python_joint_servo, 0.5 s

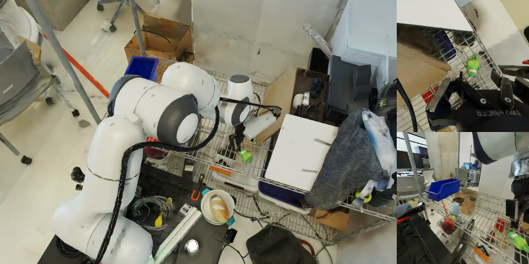R joints -1 39 -17 -109 -10 142 -70, 562 -228 51, -15 -27 -95, -89 46 1, 72. Camera -24 -260 1096, 47 20 -86, 40 -92 0
arm.servo_j([-0.018, 0.679, -0.293, -1.909, -0.176, 2.485, -1.216])
arm.gripper.move(0.072)

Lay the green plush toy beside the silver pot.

arm.servo_j([-0.044, 0.817, -0.295, -1.841, -0.116, 2.530, -1.157])
